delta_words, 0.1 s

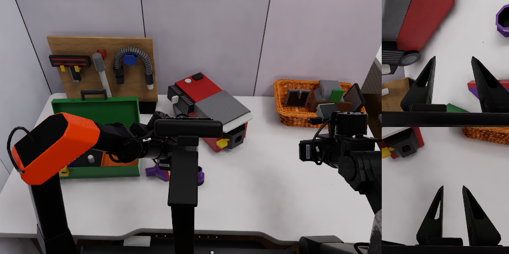R 307 648 578, -10 57 81, 99 0 13, 23. L -36 762 663, 51 66 56, -6 67 -74, 44. Camera 859, 0 71 70, 100 0 0

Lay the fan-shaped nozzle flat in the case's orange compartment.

R right 0 open 1 L left 35 down 5 near 5 tipnear 15 ccw 8 tipleft 3 open 3
